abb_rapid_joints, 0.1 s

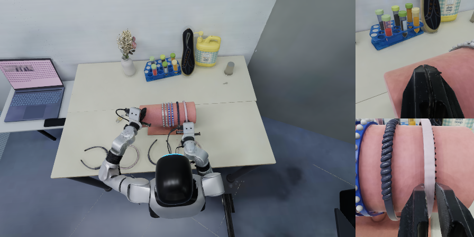R joints -25 -1 13 -50 38 74 -54, 329 -76 169, 97 -1 -24, 0 -100 1, 8. L joints -40 57 -8 -19 -73 43 14, 395 130 212, 89 -40 -23, -41 -91 0, 0. Camera -100 -10 1057, 45 -2 -89, -8 -100 -2
T_ROB_R: MoveAbsJ [-25.4,-1.3,13.5,-50.0,37.6,74.3,-54.2], vmax, fine, tool0;
T_ROB_R: g_MoveTo 7.8;
T_ROB_L: MoveAbsJ [-39.6,57.2,-8.3,-19.4,-73.0,43.3,13.9], vmax, fine, tool0;
T_ROB_L: g_MoveTo 0.0;

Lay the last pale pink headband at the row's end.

T_ROB_R: MoveAbsJ [-22.0,-8.5,0.2,-54.0,44.3,76.1,-45.2], vmax, fine, tool0;
T_ROB_R: g_MoveTo 0.0;
T_ROB_L: MoveAbsJ [-39.2,57.4,-9.4,-18.9,-73.7,45.0,14.2], vmax, fine, tool0;
